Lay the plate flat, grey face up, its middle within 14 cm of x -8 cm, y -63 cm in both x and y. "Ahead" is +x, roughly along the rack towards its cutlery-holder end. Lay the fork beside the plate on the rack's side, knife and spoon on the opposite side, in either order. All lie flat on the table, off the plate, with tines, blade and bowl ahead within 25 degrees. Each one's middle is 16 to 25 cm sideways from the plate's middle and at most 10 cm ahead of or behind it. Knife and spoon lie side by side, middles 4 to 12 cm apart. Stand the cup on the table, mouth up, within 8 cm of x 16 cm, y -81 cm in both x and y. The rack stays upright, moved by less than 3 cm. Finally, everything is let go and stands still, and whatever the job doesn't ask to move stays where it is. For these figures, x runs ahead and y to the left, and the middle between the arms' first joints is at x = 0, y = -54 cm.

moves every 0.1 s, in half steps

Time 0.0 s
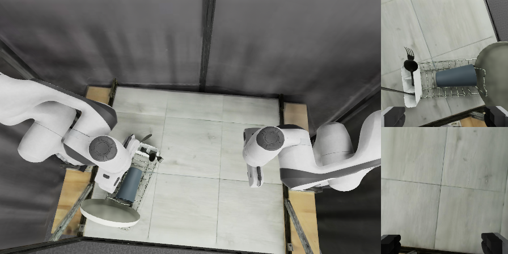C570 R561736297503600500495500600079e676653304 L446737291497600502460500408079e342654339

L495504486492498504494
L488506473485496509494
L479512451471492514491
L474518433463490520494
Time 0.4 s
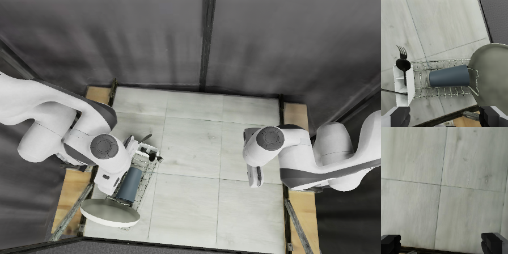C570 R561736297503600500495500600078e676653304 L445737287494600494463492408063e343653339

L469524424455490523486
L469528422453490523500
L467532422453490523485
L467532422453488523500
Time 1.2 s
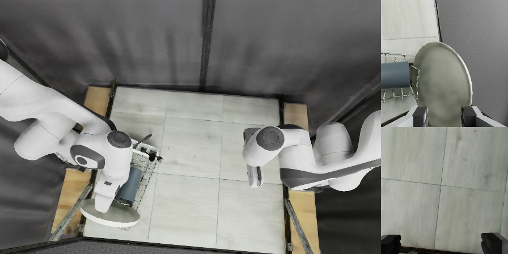C570 R561736297503600500495500600078e676653304 L436741265476584451481447418033e352652345

L477524447467492516500
L479522455473492514500
L484520461475494512500
L484518465477494509500
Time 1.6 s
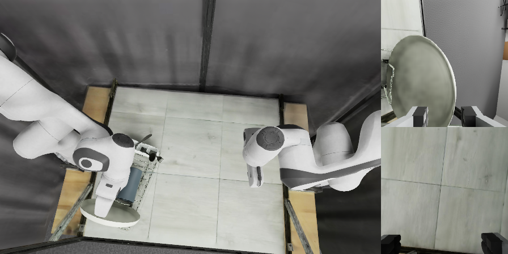C570 R561736297503600500495500600078e676653304 L433743257471573437490433427033e357651345

L486518471480494507500
L489518477484496505500
L489516479486496505500
L489514481486496505500
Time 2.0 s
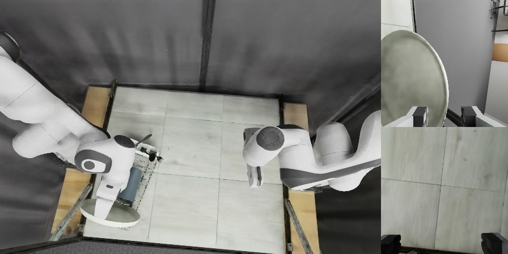C570 R561736297503600500495500600078e676653304 L431744253470565430495426433033e361650345

L489514481488496505500
L489516481488496503500e515494487
L491514485490498501500e511496487
L493514490
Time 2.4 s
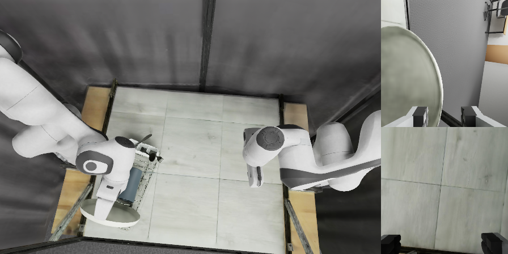C570 R561736297503600500495500600078e676653304 L431744251470561426498422437033e362650344

L494512494
L494510496
L494510496
L496508498
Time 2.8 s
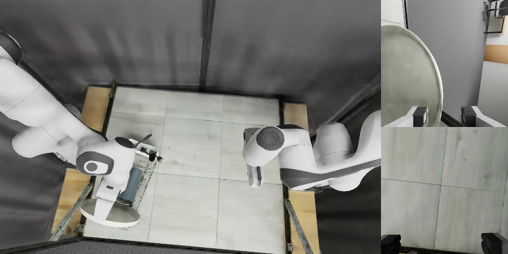C570 R561736297503600500495500600078e676653304 L430745250470560426497422438033e363649344

L496508500
L498504500
hold
hold
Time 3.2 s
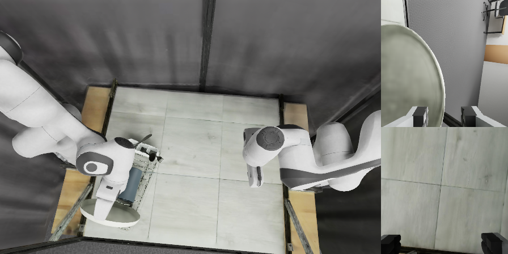C570 R561736297503600500495500600078e676653304 L430746250470560426497422438033e363649343

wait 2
L493514482500502500500
L484528467500506500500
L479542453502506502500
L477550449504506502500
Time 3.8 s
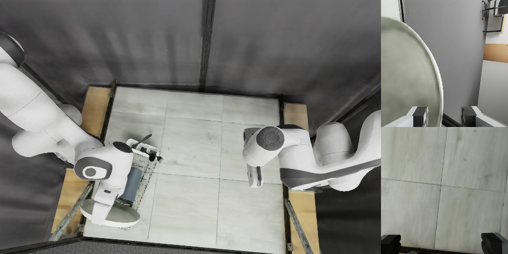C570 R561736297503600500495500600078e676653304 L428748247469559425496421439033e365649342

L488538463
L499522476
L509506485
L513496491
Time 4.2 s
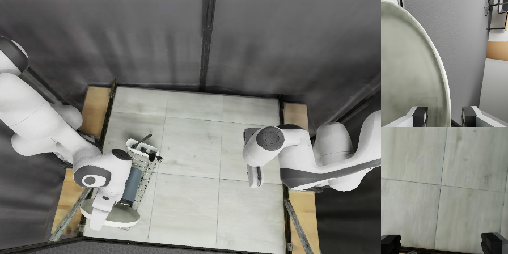C570 R561736297503600500495500600078e676653304 L425753243468561427496422437033e369648337

L513494491
L510496493
L506500496498500500467
L502502500500500502467
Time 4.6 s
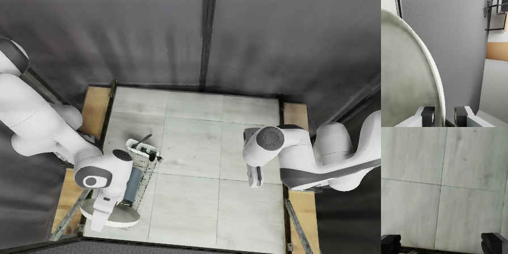C570 R561736297503600500495500600078e676653304 L426753242468561427495422437011e370647336

L500502500500500502481
hold
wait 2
L502482498
L506464494
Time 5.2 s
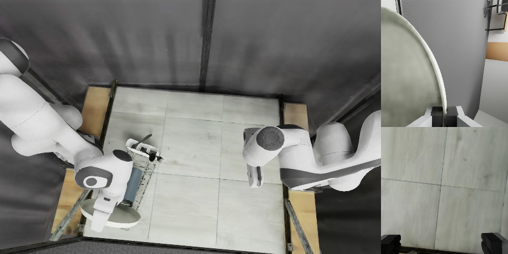C570 R561736297503600500495500600078e676653304 L427753242468561427495422437004e370647336

L511442489
L513424485
L511418487
L507420490
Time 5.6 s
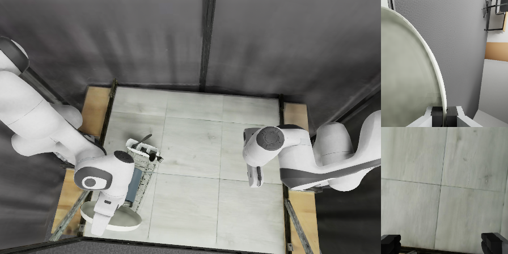C570 R561736297503600500495500600078e676653304 L430745239468560427495422438004e369648337

L500442498
L494460504
L492476508
L492484508
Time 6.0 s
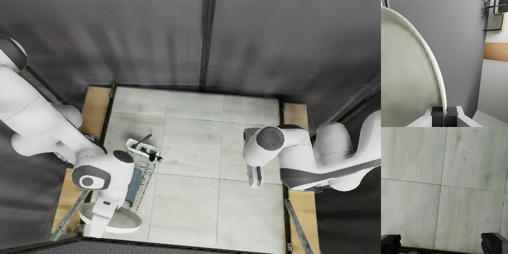C570 R561736297503600500495500600078e676653304 L430741238468560426495421438004e368648339

L492484508
L492484508
L492486506
L494488506
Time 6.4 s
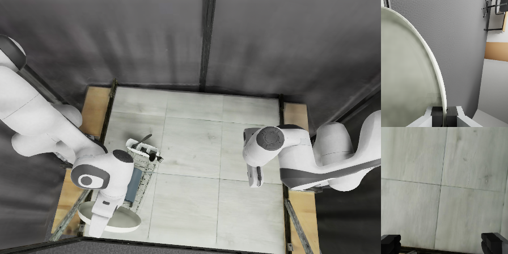C570 R561736297503600500495500600078e676653304 L430740239468560427496422437004e366648340

L494494504
L496500504
L496504502
L496506502
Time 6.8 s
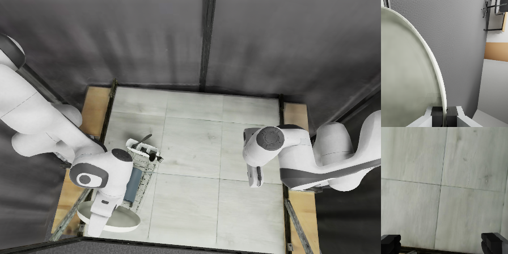C570 R561736297503600500495500600078e676653304 L429739239468560427496422437004e365649341

L498504500
hold
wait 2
L525490488502500498496
L549478477504500496496
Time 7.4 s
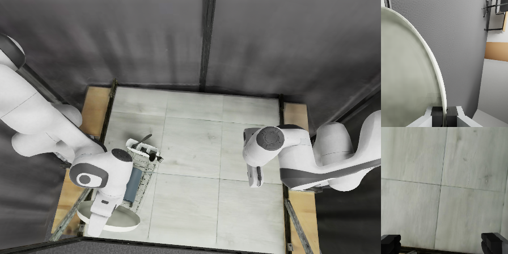C570 R561736297503600500495500600078e676653304 L429739239468560427496422437004e365649341

L572468466506500496496
L589464455508500496496
L599466448510500497496
L580482457508500500496
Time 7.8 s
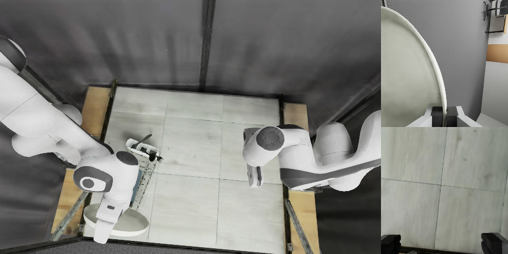C570 R561736297503600500495500600078e676653304 L439732235471563428493424436004e368648336

L582486457510502501496
L586486459510502501496
L598480456510502499496
L584484463508500500496
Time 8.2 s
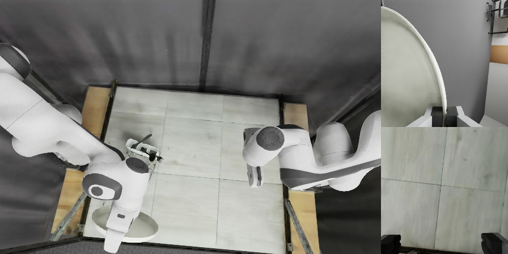C570 R561736297503600500495500600078e676653304 L449728230472566431493426433004e374647330

L591492472510500497496
L597500482514500497496
L607504487516500497496
L589506489514502499496
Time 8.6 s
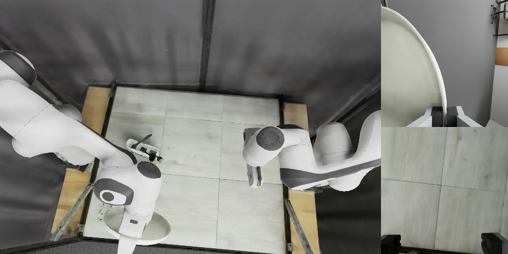C570 R561736297503600500495500600078e676653304 L459726229474570433491430430004e379647324

L588518503514502497496
L585532517516502497496
L592542528518500495496
L574536524514500497496
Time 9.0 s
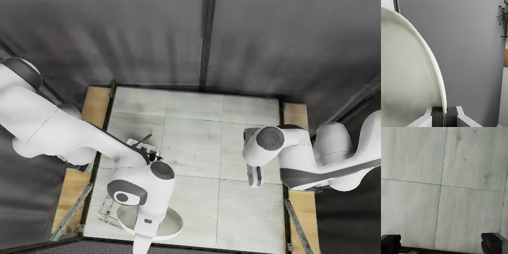C570 R561736297503600500495500600078e676653304 L471729233476575439490435424004e385648319

L570540530514502495496
L566546536514502495496
L571552546516504493496
L560544538512504495496
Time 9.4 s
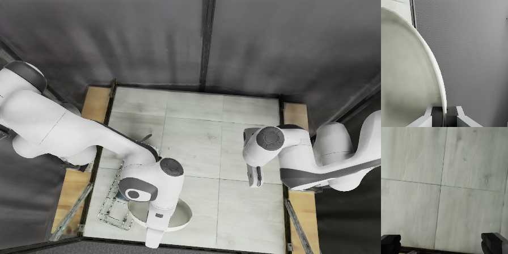C570 R561736297503600500495500600078e676653304 L478734239479580444490441420004e388649316

L563548540512504493496
L563550544514504493496
L569556550515506491496
L560548538512506493496
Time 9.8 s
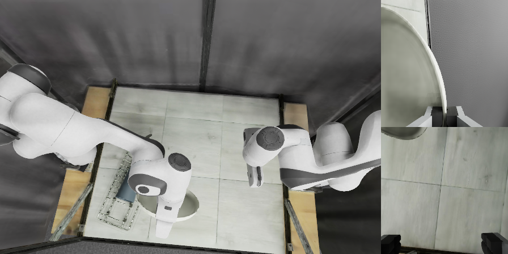C570 R561736297503600500495500600078e676653304 L485740247481584449489446416004e392650314

L565550542511506491496
L567552544513504491496
L573558552515504489496
L565548540513504491496
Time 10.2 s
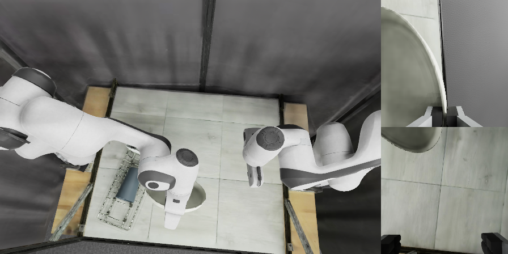C570 R561736297503600500495500600078e676653304 L491744254482586453488451414004e396651312

L567552542513504489496
L569554546515504489496
L575560554515504487496
L565552542513504489496
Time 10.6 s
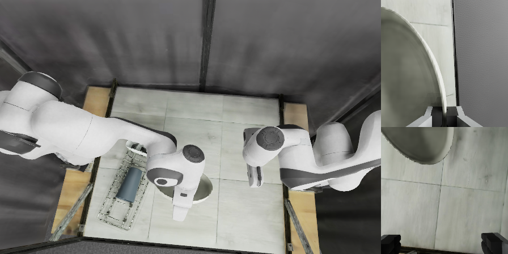C570 R561736297503600500495500600078e676653304 L499751262486590458487457411004e401653310

L567554546513506489496
L571556548515506489496
L577560555517506489496
L567552544515504491496
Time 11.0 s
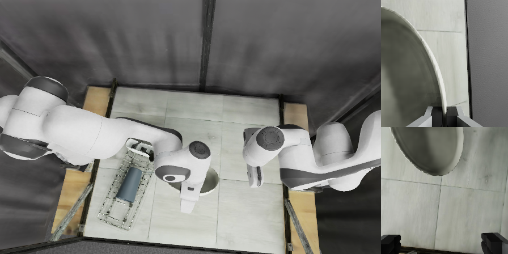C570 R561736297503600500495500600078e676653304 L505757270488592464486462408004e406656307

L569556544517504489496
L571560546517506489496
L577566551519506487496
L565556542517506489496
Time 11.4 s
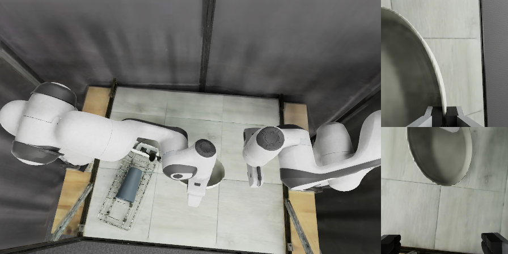C570 R561736297503600500495500600078e676653304 L512763277492595470486469406004e411659305

L562572526523506491496
L559584512529506490496
L560598502535506488496
L555608485539504488496e558570432
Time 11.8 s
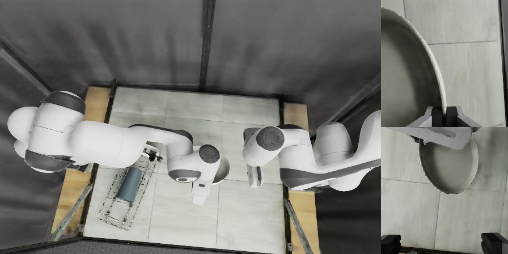C570 R561736297503600500495500600078e676653304 L517771280494598479484478404004e416663301

L546612471541504487496e552576425
L542610461541504489496
L534610460541504489496
L532610462545502487496
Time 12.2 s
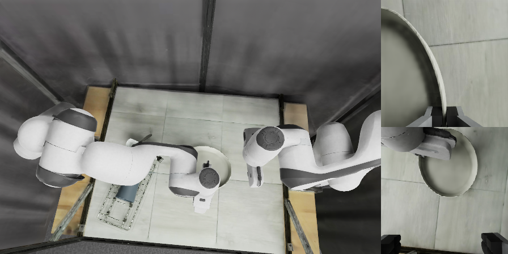C570 R561736297503600500495500600078e676653304 L520787276498600500482499402004e421672291

L529584476535502488496
L527580482537502488496
L525572488535504488496
L523568491535504488496
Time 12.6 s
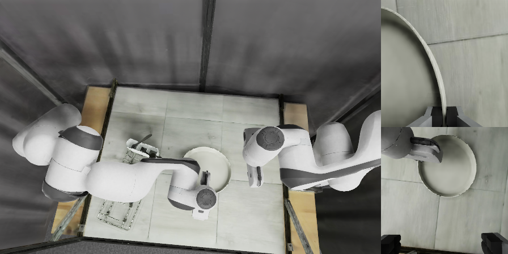C570 R561736297503600500495500600078e676653304 L521796272500599514483513402004e423680283

L524554493527504490496
L522552493523504491496
L522546495521504491496
L522542497521504491496
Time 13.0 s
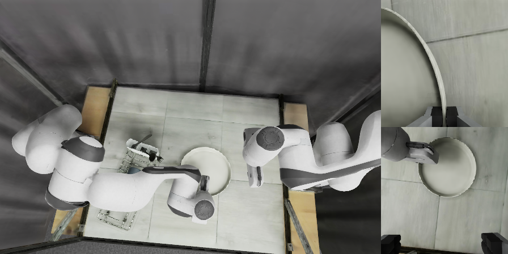C570 R561736297503600500495500600078e676653304 L521803271503597524483525405004e423686277

L520540497520504493496
L518538497520504493496
L518536497518504493496
L516534497518506493496
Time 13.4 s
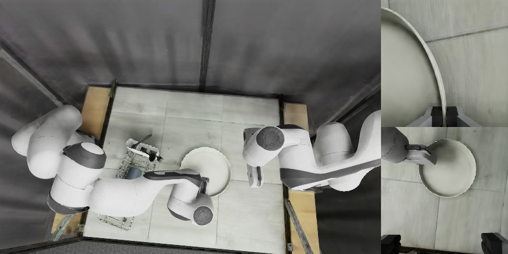C570 R561736297503600500495500600078e676653304 L521806271504595529484530406004e423689274

L516534497518506495496
L516528497516506495496
L516524499512504495496
L514518499510504495496
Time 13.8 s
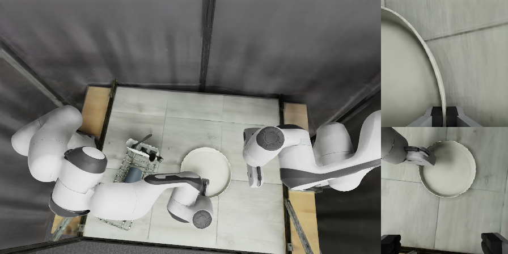C570 R561736297503600500495500600078e676653304 L521809270505594533484534407004e423692272

L514514501510504497496
L512512501508504498496
L512512501508504498514
L510512499508504498514
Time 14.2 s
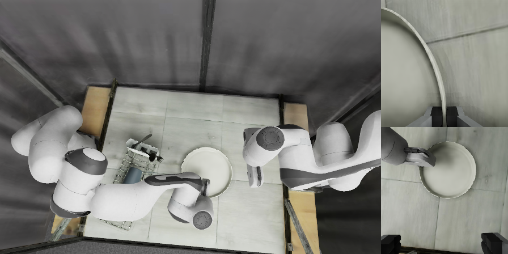C570 R561736297503600500495500600078e676653304 L523809270506594535483535408011e423694271

L506510498506504498513
L502506498
hold
hold
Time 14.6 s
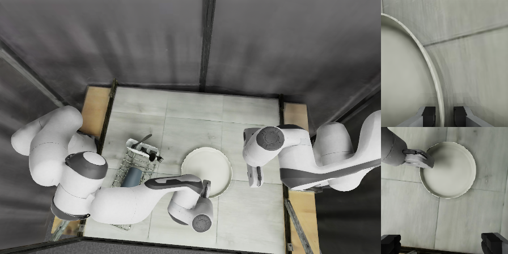C570 R561736297503600500495500600078e676653304 L523811270508593537482538409018e423696269

L498498504
L498496502
L498498502
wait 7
L496498498
L496498498
L496498498
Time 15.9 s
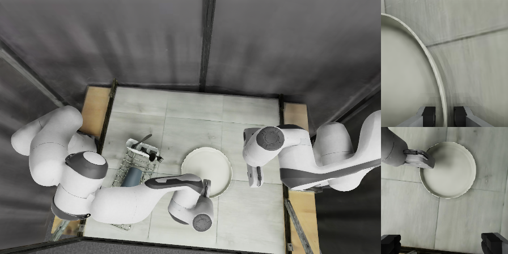C570 R561736297503600500495500600078e676653304 L524810270508592537483538409018e423696269

L496498498
hold
hold
hold
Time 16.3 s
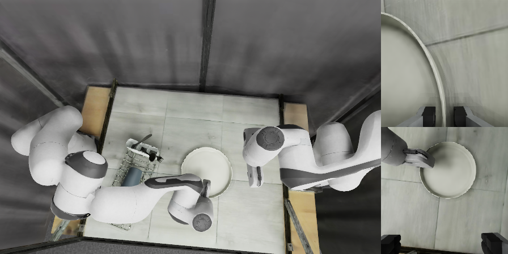C570 R561736297503600500495500600078e676653304 L523810270507593537483537409018e423695270

hold
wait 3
L497474490498498500500
L493448482
L476424473492488502500
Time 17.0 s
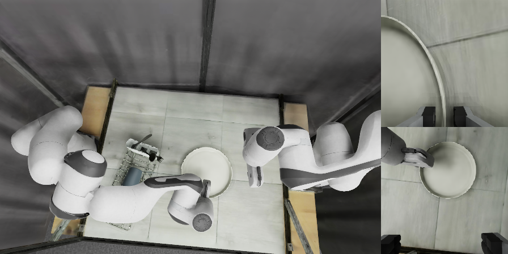C570 R561736297503600500495500600078e676653304 L523807269507593535483536408018e422693270

L460410470488480505500
L448408473486474505500
L438410476482470505500
L431416478478464507500
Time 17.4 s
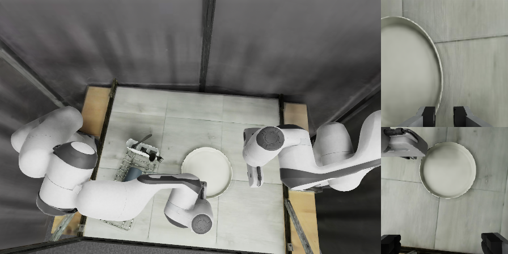C570 R561736297503600500495500600078e676653304 L518794264503596529493529405018e418683274

L433428482478466507500
R480502507 L429432480478466507500
R461502514498504500500 L427432478478464507500
R445504519 L427436478478466505500
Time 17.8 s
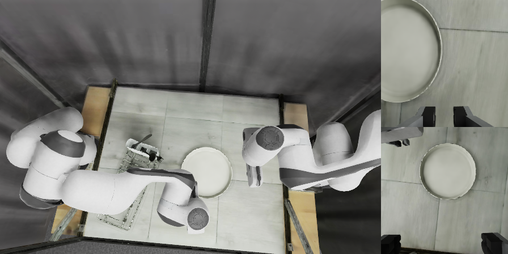C570 R561736297502600500495500600078e676653304 L511785262497598520506521402018e413674278

R424506529496506500500 L422438475478466505507
R406510536496508498500 L418442475478466505507
R394514540496508498500 L416442475476466507506
R412514533496506496500 L433456480482474507500
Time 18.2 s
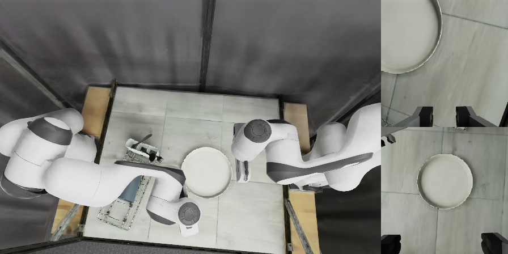C570 R550735301500600498500502600078e665650304 L499776257492599509522510403023e405665285

R410516534496504496500 L429458480482474505515
R406514534496504498500 L425458479480472505515e457452559
R396512536496504498500 L416456473478468505508
R412510531 L430462476480474503500
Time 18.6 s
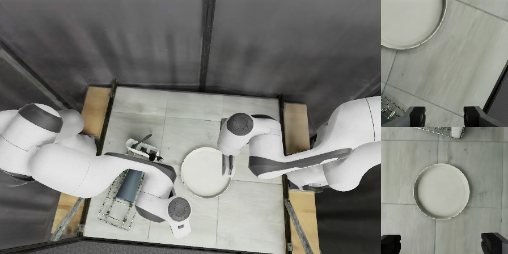C570 R538736305500600497503503600078e653647304 L489770254489599501533504406038e399658292

R408514532494504498500 L428462474480474503513
R404514532494504498500 L424464471480472503513
R396514534492506500500 L416464467478470503508
R412514529494504500500 L430470472480474501500
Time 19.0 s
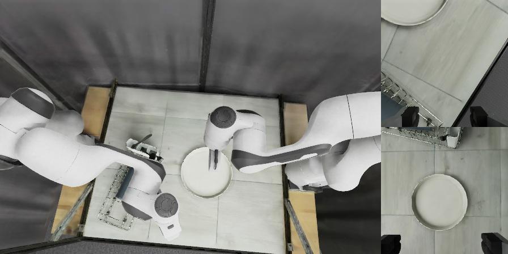C570 R527736309500600495507505600078e641646304 L478765250487599492543498410051e394653301

R408516532494504500500 L428468472480474501513
R406518532494504498500 L424466473480472501513
R396518534494506500500 L418464469478470503509
R412518529494504500500 L430468474482474503500
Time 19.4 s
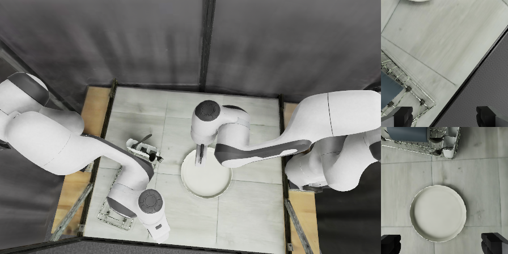C570 R517737313499600494509506599078e631647305 L469762246488598484552493415064e390650310

R408522532494504498496 L428466476480474503513
R406524532494504498500 L428464476480472501513
R398524536492504500500 L420462473480470501508
R414522529494504498500 L435468478482476503500
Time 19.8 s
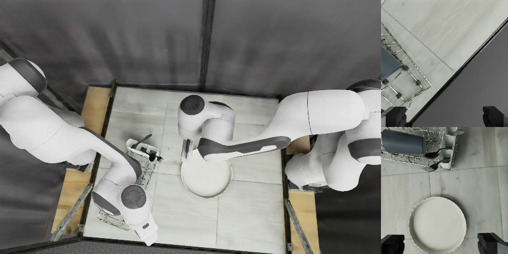C570 R506739317498600492513508599071e620650305 L458757242489596475562487423076e385648320

R410526532494504498490 L431468478482476503500
R408528532494504498490 L431466478482474503500
R400530534492504498493 L422464473480470503500
R418526529492502498508 L435468478484474503500
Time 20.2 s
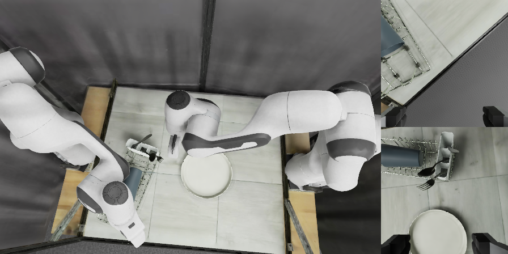C570 R494742321496599491516510598060e609654306 L447752238491594466570482431076e381647330

R414530531494502496489 L435468478482474503500
R412532531494504496489 L433466478482472505500
R404534532492504496494 L426464474480470505500
R417530527494504498508 L441472480482476505500
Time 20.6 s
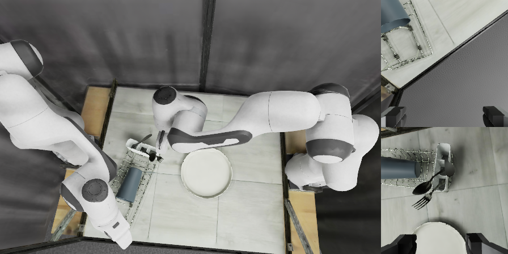C570 R482746325496599489519512597048e597661308 L435747234495591458578477441076e377648339

R416534529494504498500 L451476483484478505500e474506532
R417534527494502498500 L463480488486480507500e477504521
R419530525494502498500 L471484488488482505500
R425528523494502498500 L477486489490484505500
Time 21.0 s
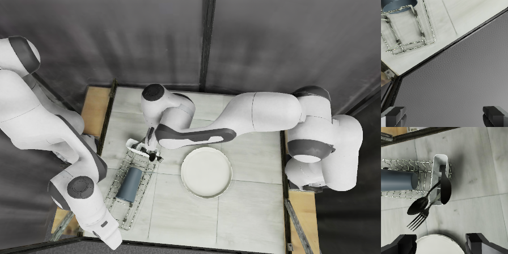C570 R472749329495599488521513597048e589668310 L428744232497588453581475448076e373649343

R437524520494502498500 L483490491492486504500
R447522515494502498500 L494494494494488504500
R455518513494502498500 L500496498496490504500
R463516510494502498500 L506498498496492504500
